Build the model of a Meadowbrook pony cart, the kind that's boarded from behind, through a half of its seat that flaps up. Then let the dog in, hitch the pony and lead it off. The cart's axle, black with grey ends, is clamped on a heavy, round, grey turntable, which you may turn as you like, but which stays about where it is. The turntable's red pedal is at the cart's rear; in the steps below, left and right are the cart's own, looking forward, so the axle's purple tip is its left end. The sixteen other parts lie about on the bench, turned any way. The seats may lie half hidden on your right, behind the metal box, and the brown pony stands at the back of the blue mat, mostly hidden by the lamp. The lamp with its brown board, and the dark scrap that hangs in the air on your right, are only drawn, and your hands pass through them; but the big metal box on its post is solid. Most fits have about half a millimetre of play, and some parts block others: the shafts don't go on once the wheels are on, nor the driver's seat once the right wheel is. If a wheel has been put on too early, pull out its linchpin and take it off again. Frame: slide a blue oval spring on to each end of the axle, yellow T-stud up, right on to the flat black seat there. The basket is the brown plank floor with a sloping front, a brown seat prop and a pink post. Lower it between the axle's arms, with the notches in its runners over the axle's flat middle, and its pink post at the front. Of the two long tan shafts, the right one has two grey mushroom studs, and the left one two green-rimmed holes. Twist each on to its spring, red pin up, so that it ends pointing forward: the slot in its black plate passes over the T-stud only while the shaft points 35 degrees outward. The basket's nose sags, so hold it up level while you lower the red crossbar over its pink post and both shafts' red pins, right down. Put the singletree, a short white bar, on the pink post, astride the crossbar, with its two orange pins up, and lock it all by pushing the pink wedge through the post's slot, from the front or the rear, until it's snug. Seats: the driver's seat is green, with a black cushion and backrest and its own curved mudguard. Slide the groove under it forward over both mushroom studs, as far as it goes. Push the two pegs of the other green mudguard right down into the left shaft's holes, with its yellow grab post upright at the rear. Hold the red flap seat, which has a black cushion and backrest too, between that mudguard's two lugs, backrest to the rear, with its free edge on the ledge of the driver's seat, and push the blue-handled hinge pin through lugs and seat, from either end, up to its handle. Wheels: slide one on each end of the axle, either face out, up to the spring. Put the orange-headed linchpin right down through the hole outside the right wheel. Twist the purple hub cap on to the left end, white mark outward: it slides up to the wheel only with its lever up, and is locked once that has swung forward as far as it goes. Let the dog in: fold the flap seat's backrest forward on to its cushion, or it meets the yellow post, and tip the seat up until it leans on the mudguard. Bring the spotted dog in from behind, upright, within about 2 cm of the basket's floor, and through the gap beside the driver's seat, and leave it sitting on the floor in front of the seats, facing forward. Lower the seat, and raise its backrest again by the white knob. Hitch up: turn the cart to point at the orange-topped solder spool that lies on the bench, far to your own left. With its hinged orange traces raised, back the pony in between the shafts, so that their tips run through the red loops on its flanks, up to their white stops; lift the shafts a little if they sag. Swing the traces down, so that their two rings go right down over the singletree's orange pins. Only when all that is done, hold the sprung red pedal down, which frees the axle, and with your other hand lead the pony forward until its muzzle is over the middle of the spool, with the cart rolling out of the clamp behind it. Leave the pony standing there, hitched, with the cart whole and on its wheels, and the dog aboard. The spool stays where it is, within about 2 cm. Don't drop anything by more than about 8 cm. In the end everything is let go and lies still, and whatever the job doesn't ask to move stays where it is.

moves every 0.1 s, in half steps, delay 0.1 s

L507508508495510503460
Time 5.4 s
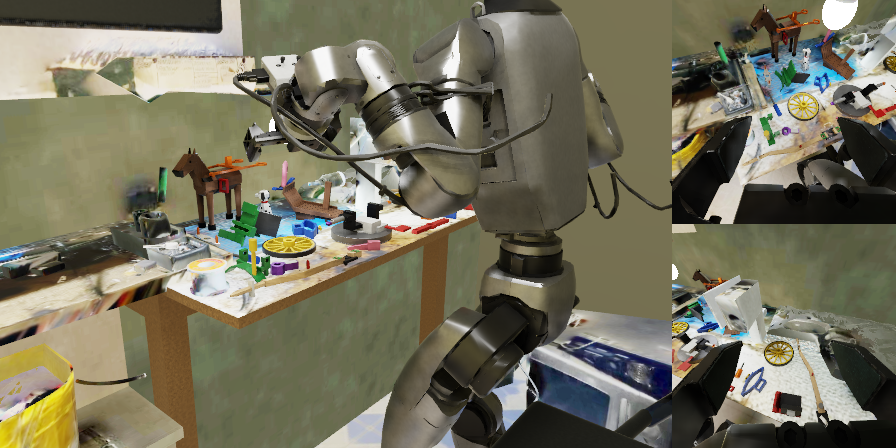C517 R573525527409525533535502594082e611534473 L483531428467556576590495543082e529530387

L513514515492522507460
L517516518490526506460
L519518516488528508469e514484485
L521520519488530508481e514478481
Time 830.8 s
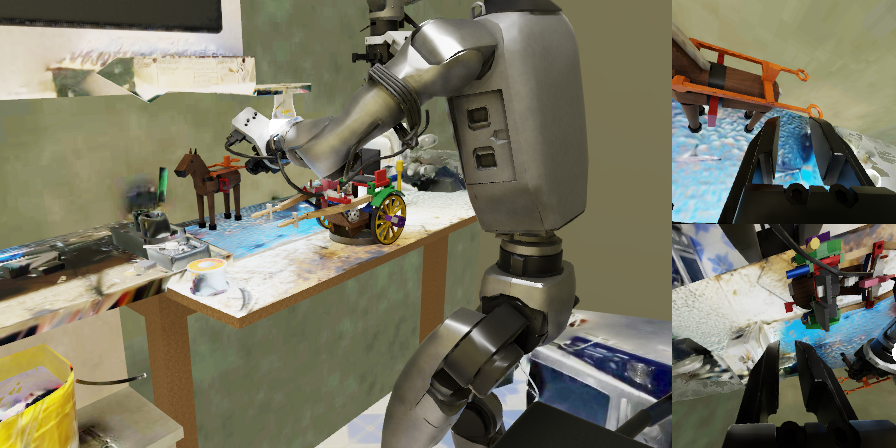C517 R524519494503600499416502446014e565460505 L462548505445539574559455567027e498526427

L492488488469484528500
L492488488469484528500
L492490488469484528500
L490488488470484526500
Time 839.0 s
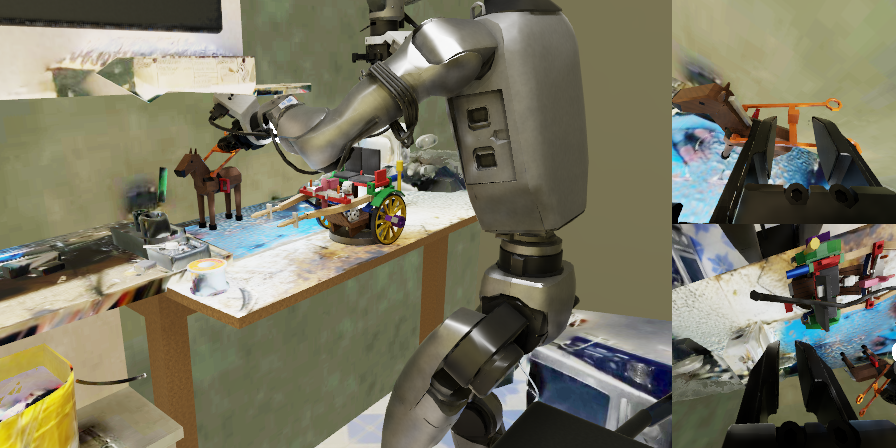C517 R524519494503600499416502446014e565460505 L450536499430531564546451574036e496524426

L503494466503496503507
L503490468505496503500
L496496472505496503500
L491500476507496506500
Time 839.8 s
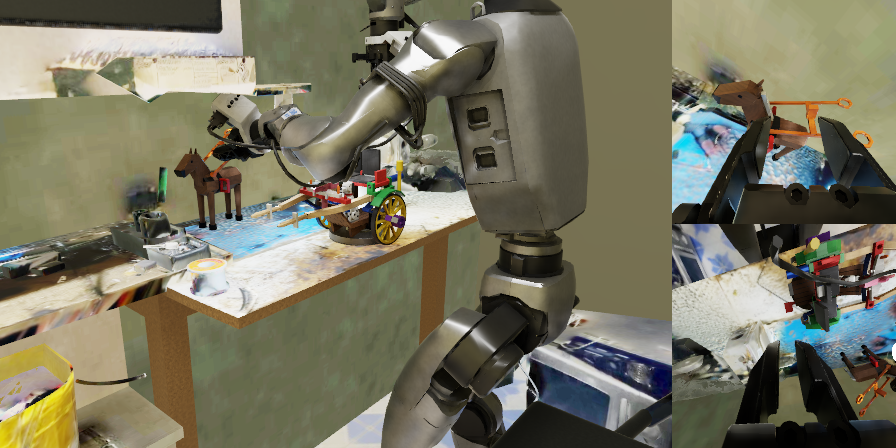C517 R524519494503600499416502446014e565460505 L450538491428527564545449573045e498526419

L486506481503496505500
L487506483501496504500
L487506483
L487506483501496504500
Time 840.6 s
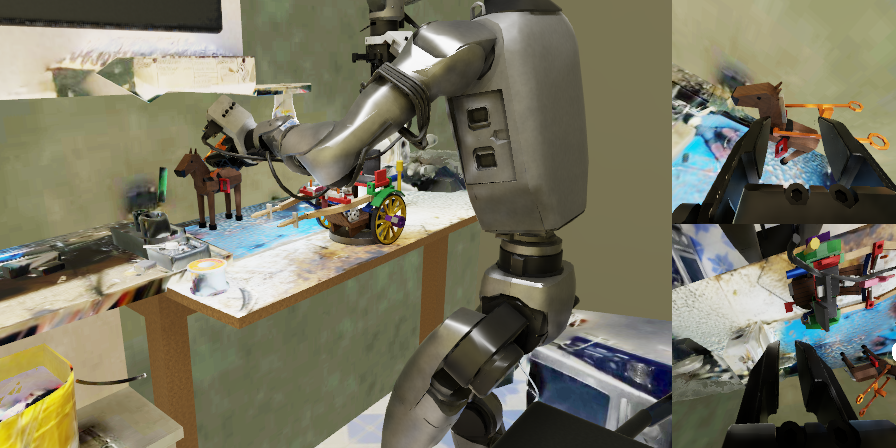C517 R524519494503600499416502446014e565460505 L448540487426523563546448572045e499527416

L491506486501496504500
L490504488
L490504488
L492506488
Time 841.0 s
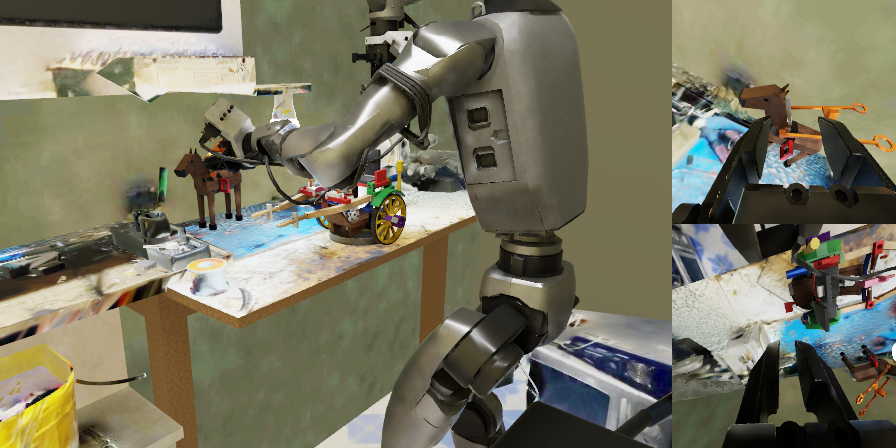C517 R524519494503600499416502446014e565460505 L447541486425521563546448572045e499528416

L492506488502498502500
L490506488
L490506488
L492506488500496502500
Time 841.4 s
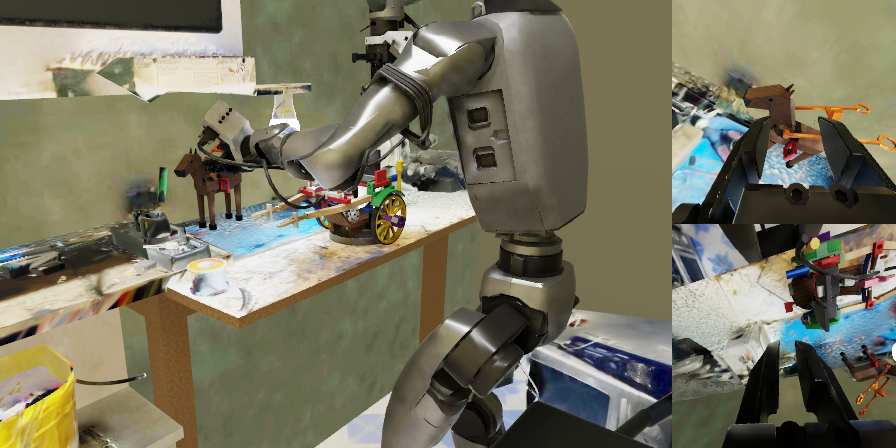C517 R524519494503600499416502446014e565460505 L446542485425520563546448572045e500528415

L492506488
L492506488
L494504490
L495504493
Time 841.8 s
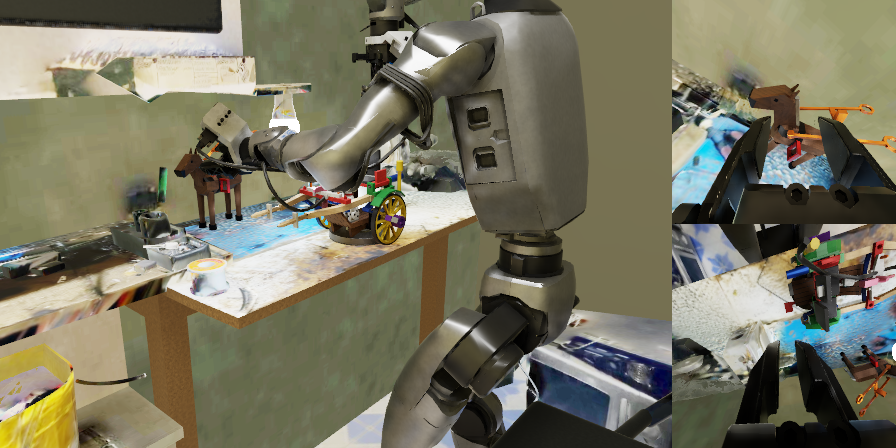C517 R524519494503600499416502446014e565460505 L446542484424520562545448572045e500528415

L495502495
L495502495
L497502495
L497502495
L497502495
L497500495
L497500495
L497502495
L497500495
L497502495
L497502495
L494508501
L491514504
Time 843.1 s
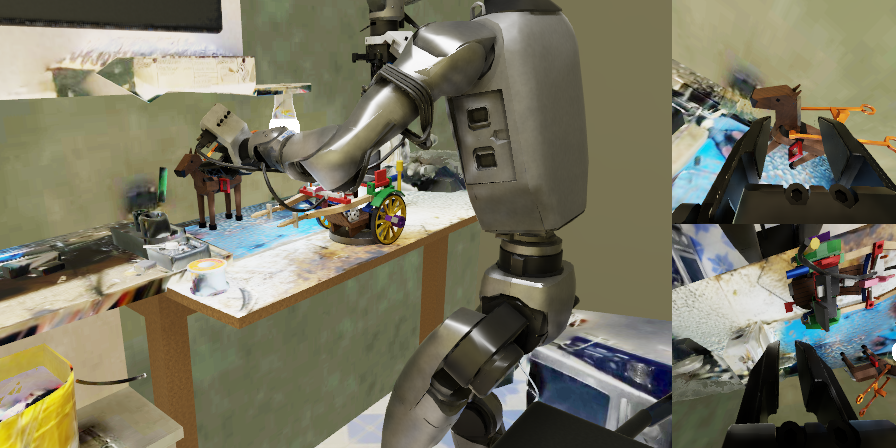C517 R524519494503600499416502446014e565460505 L446543484424520562545448572045e500528415

L490518508
L490516508
L492516507500498500500
L493514505
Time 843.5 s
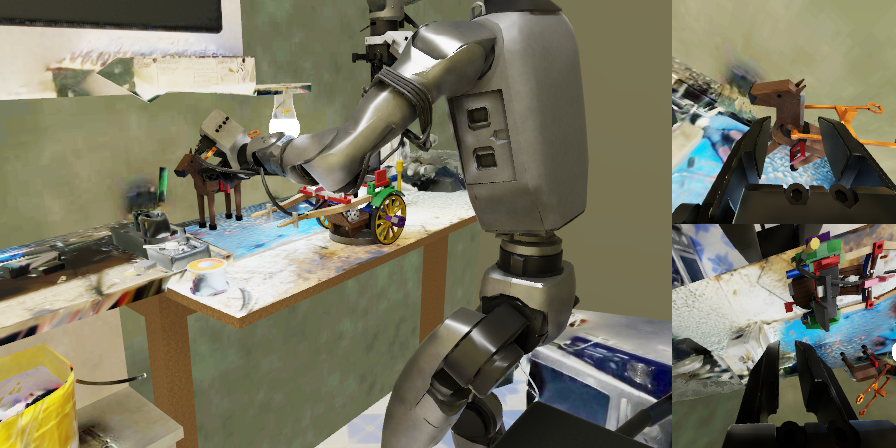C517 R524519494503600499416502446014e565460505 L444545486424520562545447572045e500529418

L495510503
L491504504
L490504506
L490504506
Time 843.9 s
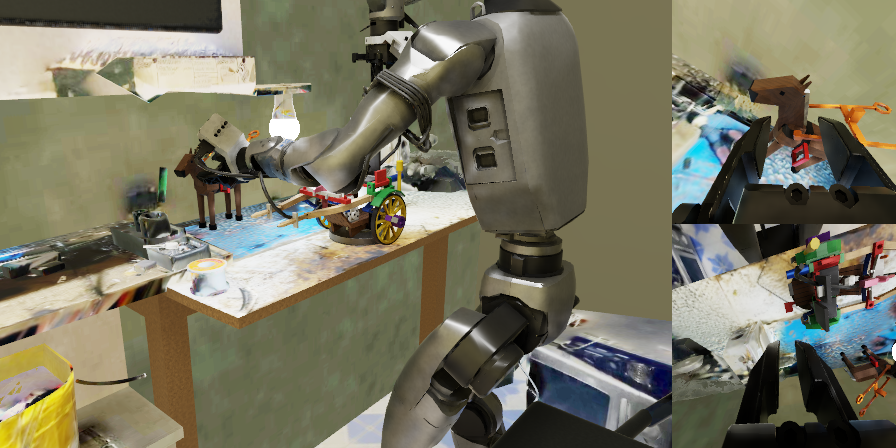C517 R524519494503600499416502446014e565460505 L443546487423520561544447572045e501530420

L491506504
L491504504
L493504505
L495506503
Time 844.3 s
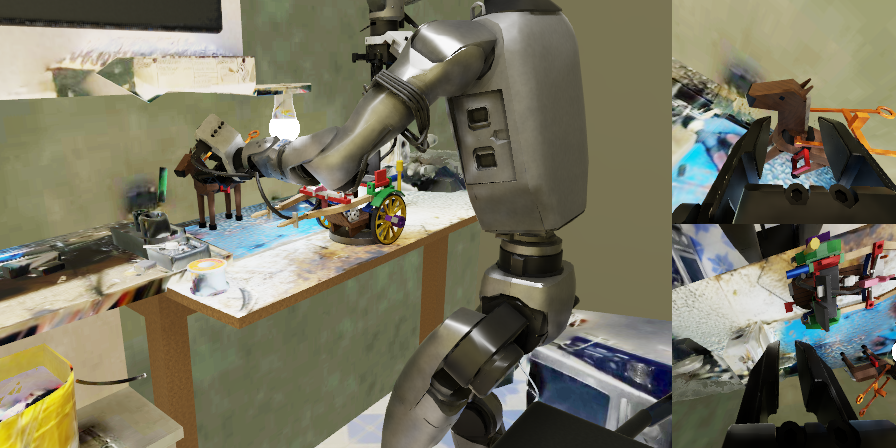C517 R524519494503600499416502446014e565460505 L442547488423520561544447572045e500530422

L495504505
L495504505
L495504505
L495504505
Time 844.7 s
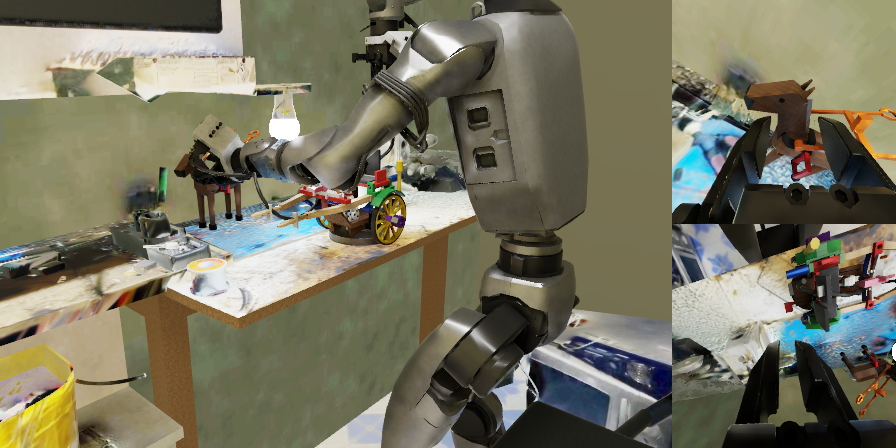C517 R524519494503600499416502446014e565460505 L441547489423520561544447572045e500530423

L495502505
L493504505
L495504505
L495504505
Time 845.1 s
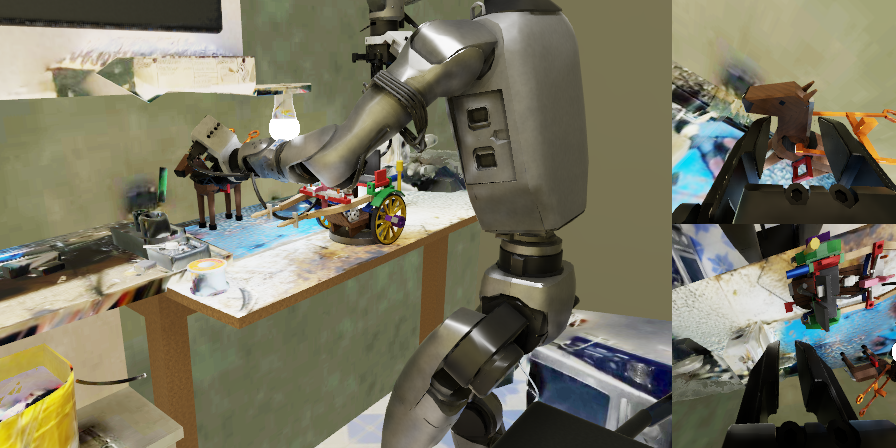C517 R524519494503600499416502446014e565460505 L440548490423520561543447572045e500529425

L495502505
L497502503
hold
hold
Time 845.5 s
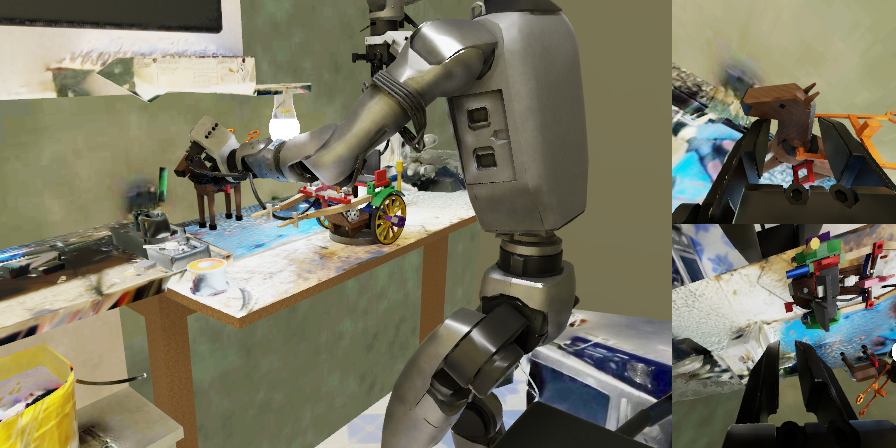C517 R524519494503600499416502446014e565460505 L439548490423520561543447573045e500529426

hold
L499504504498502502495
L499504504500502502495
L499504504500500502460
L498500502500500500460
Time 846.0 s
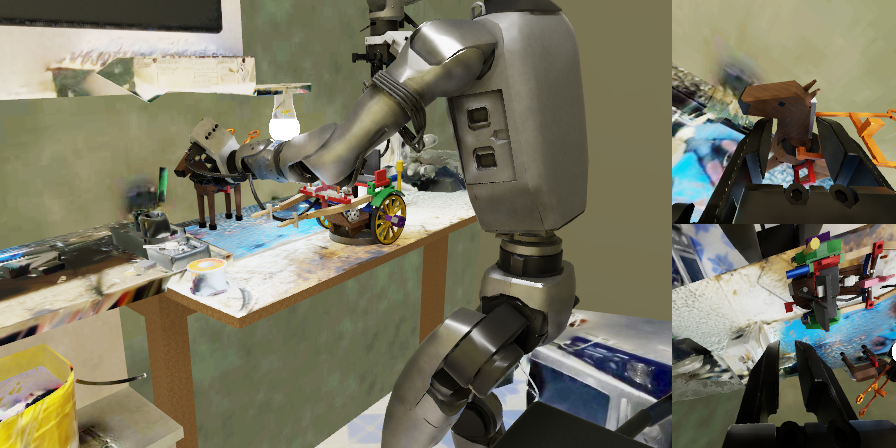C517 R524519494503600499416502446014e565460505 L439548491424520561545447572033e500529426

L498500500500500500468
L498500498500500500468
L498500498500500500468
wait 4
R491502492495506503506 L501488496
R483502482492512507506 L501476494
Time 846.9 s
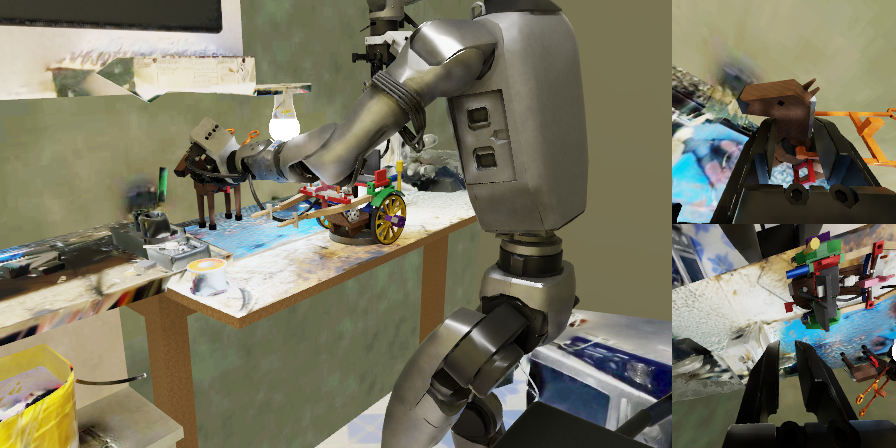C517 R524519494503600499416502446015e565460505 L439548490424520561544448573033e500529426

R477504475490518508500 L505466497502502502490
R475504472492520509500 L506458501505504503490
R482502478494514507500 L504466501505502503490
R485500483495512505500 L501474488505504503490
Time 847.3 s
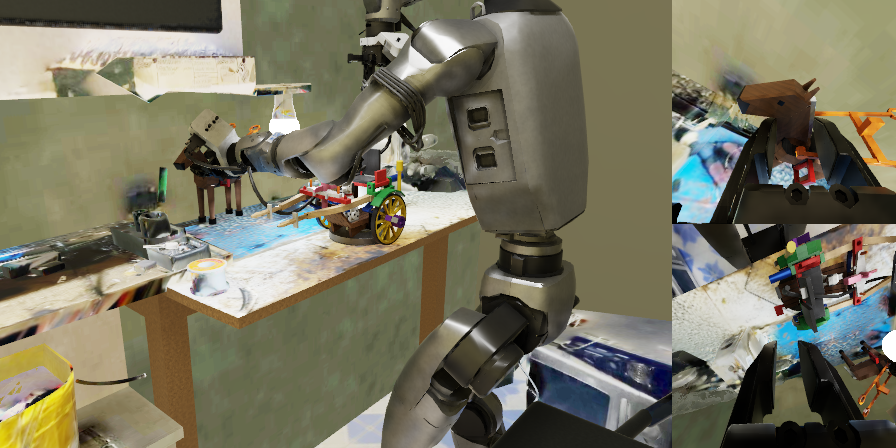C517 R520520490498600495411496455019e563460504 L440544490424520562546449572033e499528422

R485500483495510505500 L501482476505506503490
R483500482495510505500 L499482467507506506490
R483500482494512507500 L502480472509508506490
R483500482494512507500 L502478474509508506490
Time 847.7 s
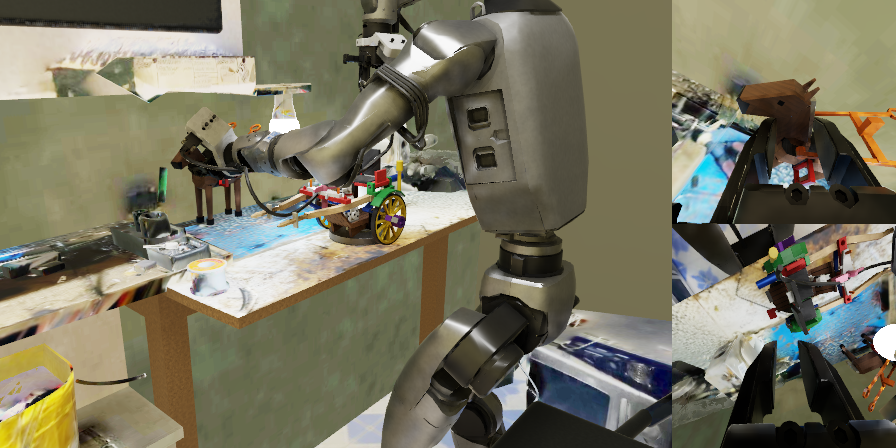C517 R518521488495600492408493461019e562460503 L440544485427519565549449570033e499527417

R483500482495512505500 L499476469509506506490
R483502482495510505500 L500476469509506506490
R488500487495508505500 L498478479509504504490
R486498489495508505500 L500476480509502506490
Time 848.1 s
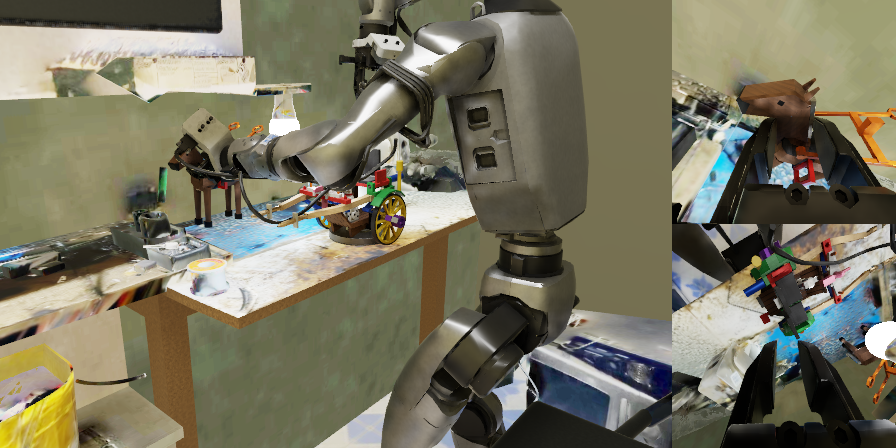C517 R515521485492599490406489467019e561459502 L441543479429517569553449568033e499526412

R486498487495510505500 L501476476509502506490
R485500483495512505500 L501476465507500508490
R483500484494512507500 L501474467509500508490
R485500483495512505500 L501472467508500510490
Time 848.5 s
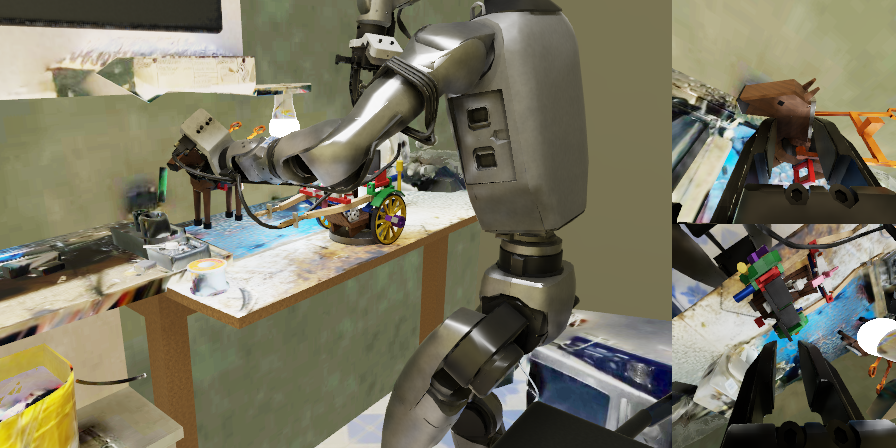C517 R513522483489599488405486472019e560459501 L442543475430515570555449566033e500525408

R485500483495512505500 L501472467508500510490
R485500483495512505500 L501472465508500510490
R488498487497508505500 L499474475507500506490
R488498487497508505500 L499474475507498506490
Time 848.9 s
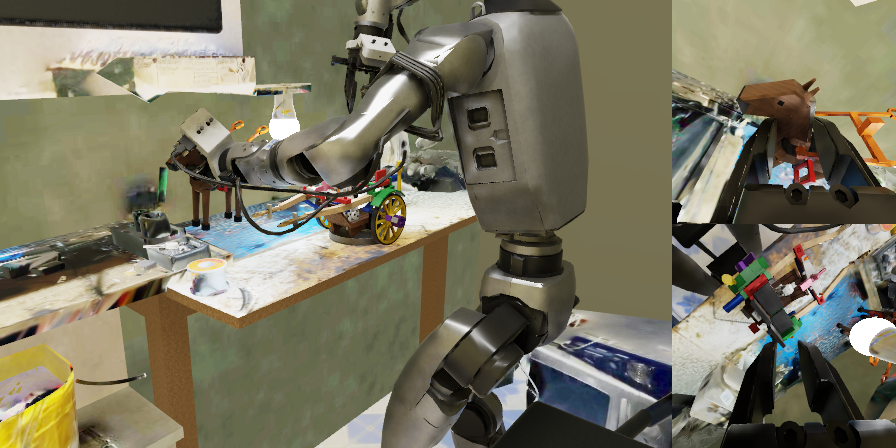C517 R511522481485598486404483480019e558459500 L443541469431512571558450565033e502524402

R489498485497508505500 L502474474507498506490
R487498483495510505500 L503476466507498508490
R485498483495510505500 L503474466507498508490
R485498483495512505500 L503472466509496508490
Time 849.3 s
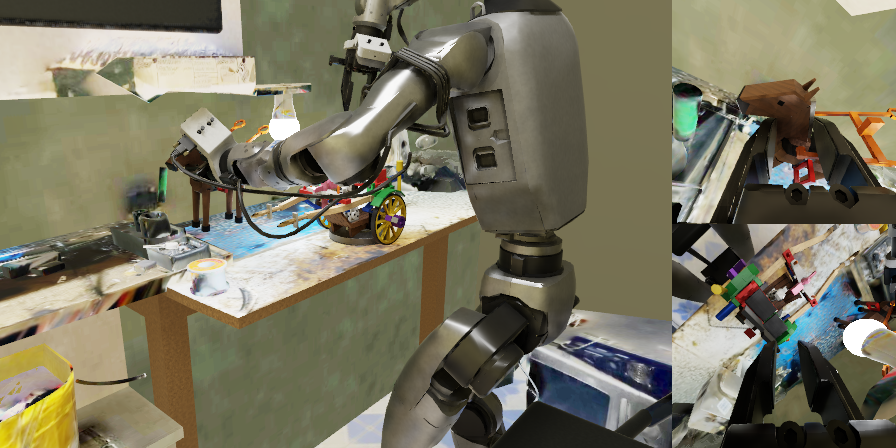C517 R509522478483597485403480485019e557459498 L445541465431511571558450564033e504522398

R483498484494512507500 L503474466509496508490
R485498486494512507500 L503474466509496508490
R488496489497508505500 L500474473507498508490
R490496488497508503500 L498474473505498507490
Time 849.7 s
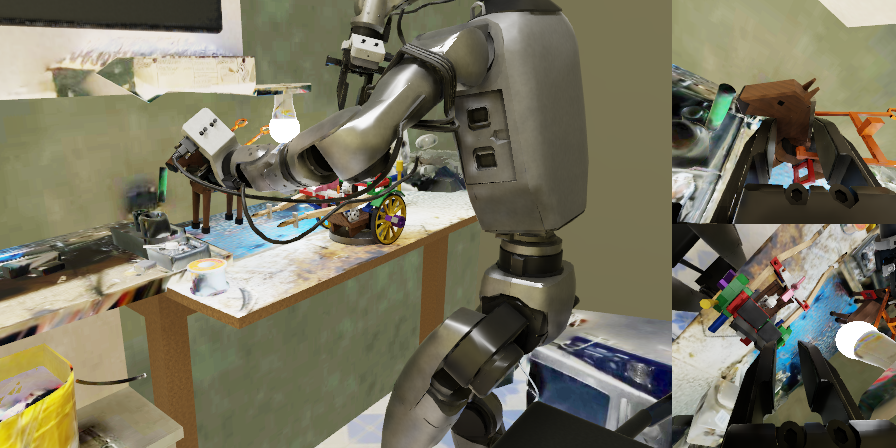C517 R507523476479596484403477491019e556459497 L446540459430508571558450564033e506521394

R488496487497510505500 L498476471503496507490e516498481
R485496484494512507500e494504499 L500478463501496506490e521496478
R485496484494512507500e494506501 L501478465501496506490
R487496483495512505500 L499476465500498508490
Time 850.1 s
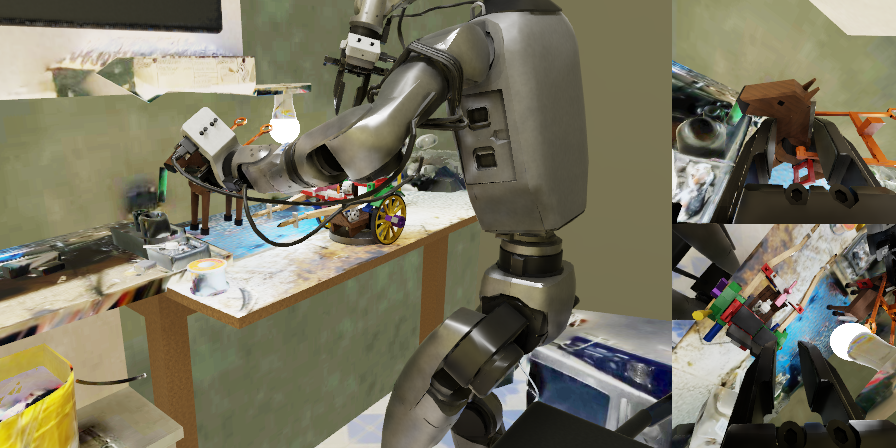C517 R505522473475595483403474498019e555460496 L447539454429509569557450565033e509520391

R487498483495512505500 L501476467502498509490
R487498483495512505500 L500476463502496509490
R490496488495508505500 L498476473503496507490
R490496490495508505500 L498476473501496506490
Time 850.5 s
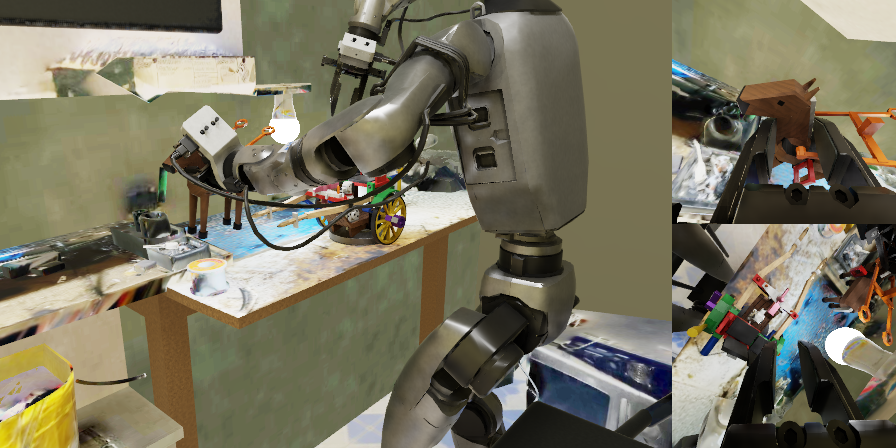C517 R503523471472594482404473504019e553460496 L448538449428509569558453566033e511517387

R488494487495510505500 L498478471
R489496485495512505500 L500480463499498504490e520488482
R489494483495512505500 L500478463499498504490e522490482
R487492485494512507500 L499476465497498505490
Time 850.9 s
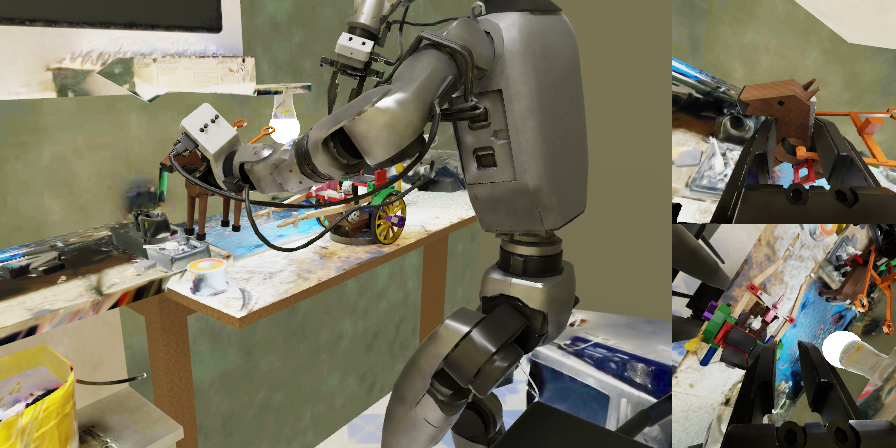C517 R502522468469593481405471510019e552460495 L449537443427510568557453567033e514515385

R487494483494512507500 L499478465497498505490
R487494485494512507500 L499480465497498505490
R490494488497508505500 L498480473
R490492490497508505500 L499480475499500504490
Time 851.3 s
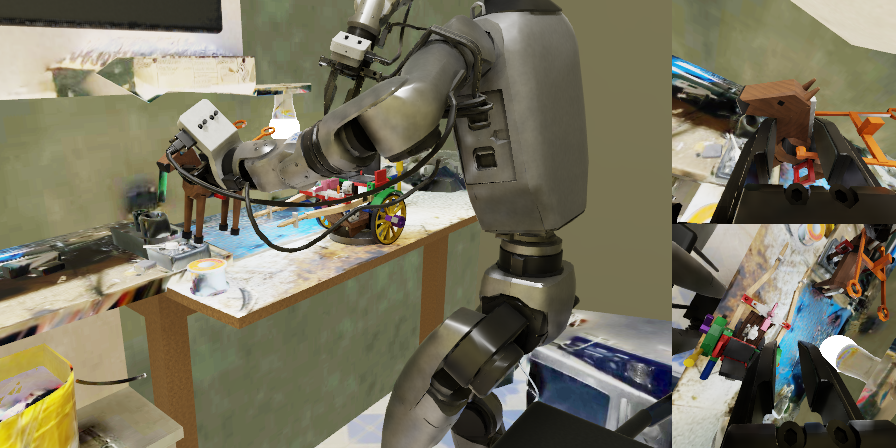C517 R501522466466592480406469516019e552460493 L449536438427511567557455569033e516513382

R490492488495510505500 L502482472498500502490e521494486
R489492483495512505500 L505484466496500499490e526492485
R487492483495512505500 L506482464498502500490
R487492483494510507500 L506480464496504499490
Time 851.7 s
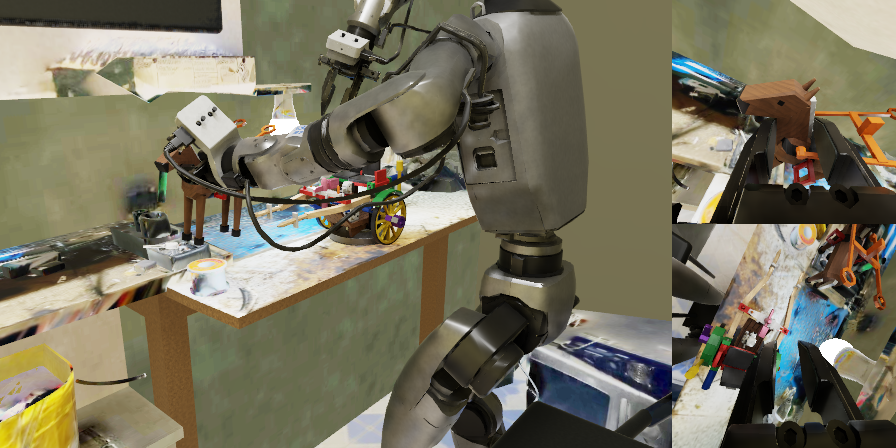C517 R499522463463591480408467523019e551460492 L451535433428514568557456569033e520511380

R487492485492512507500 L504482462
R489492485492512507500 L503482460498498500490e525492489
R492494490495508503500 L498484471e520502492
R490494490495510505500 L504494472501500496490
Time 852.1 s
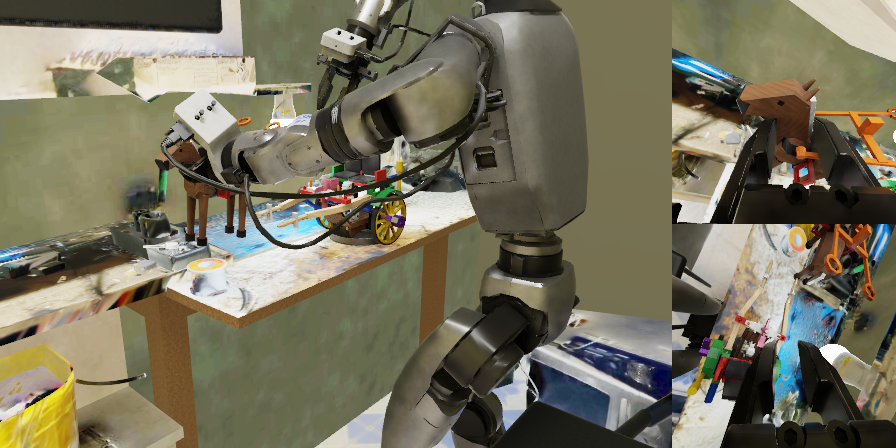C517 R498521461459589479411466529019e550461491 L452534429430516569557455569033e523509378

R488492489493512505500 L510506473502504492490
R486492487490514506500 L513512466504504491490
R485490486490514506500 L511512466506502489490e521510496
R485492486490514506500e488516508 L513512466506502489490e521512496
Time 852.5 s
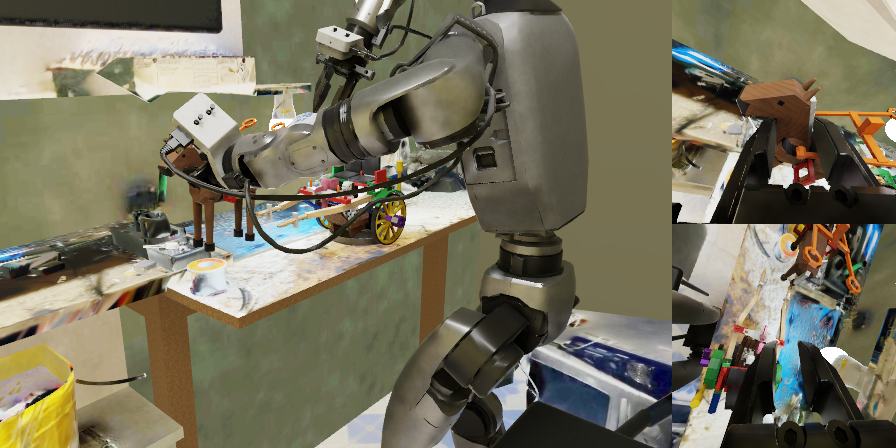C517 R496520458455587479414465537019e549461490 L455536426434518572557450565033e525509377

R488494489491512504500e488520510 L511510470504502491490
R482488490487514505500 L507504479
R476482489482518506500 L499498484
R476484489480520506500 L497496485
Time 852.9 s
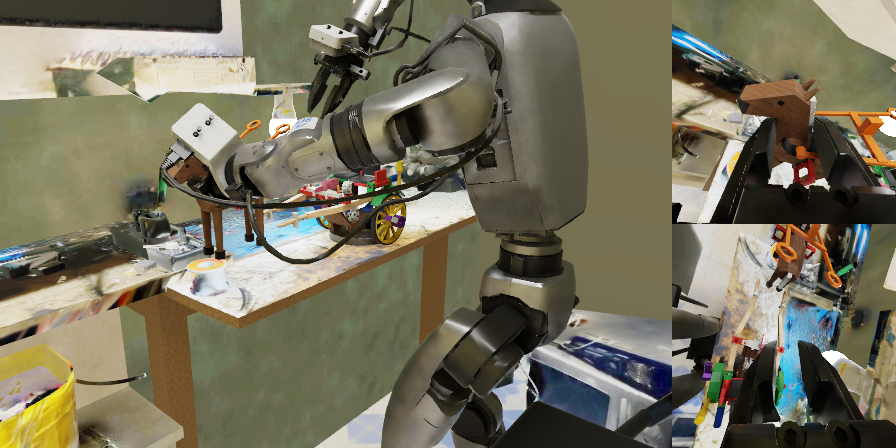C517 R493520457452584476418466547019e547464492 L457537424436519575557446562033e527511377

R477488491477520503500 L497496487e510514502
R477490493473520502500e487536524 L497496487e510516502
R479490493473518500500e486542528 L497498487
R485494493478512499500 L497498487
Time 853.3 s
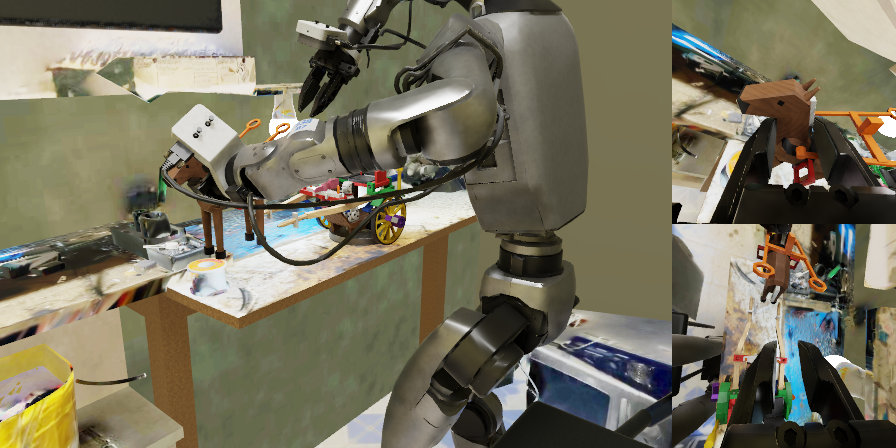C517 R490520456449581471424474560019e545467493 L457537424436519575556445562033e528513378

R489494494484504501500 L497496487
R493502494484502499500 L497494487
R493502494484502497500 L496494489
R493500496486502497500e493532515 L496496489
